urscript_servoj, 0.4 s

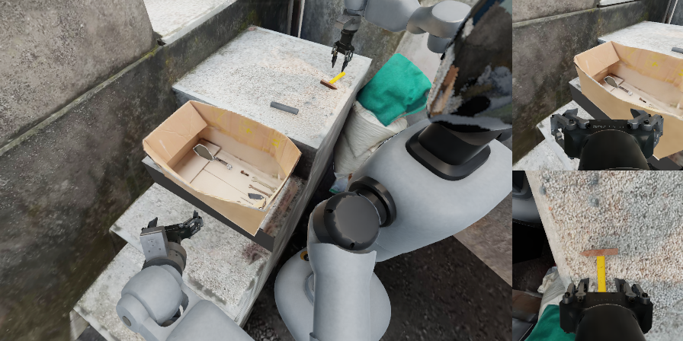R joints -142 -52 93 42 19 10 -87, 618 -444 310, 0 0 -100, 99 16 0, 49. L joints 142 -53 -114 -120 -52 34 51, 303 482 359, 77 -27 -57, -34 -94 -3, 102. Camera -69 449 988, 49 -30 -82, -54 -84 -1
servoj([-2.4762, -0.9130, 1.6256, 0.7284, 0.3401, 0.1822, -1.5186]) # right
rq_move(131) # right
servoj([2.4777, -0.9236, -1.9946, -2.1013, -0.9090, 0.6001, 0.8893]) # left
rq_move(0) # left

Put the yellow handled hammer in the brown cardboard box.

servoj([-2.4947, -0.9239, 1.5050, 0.7771, 0.4000, 0.2145, -1.4016]) # right
rq_move(133) # right
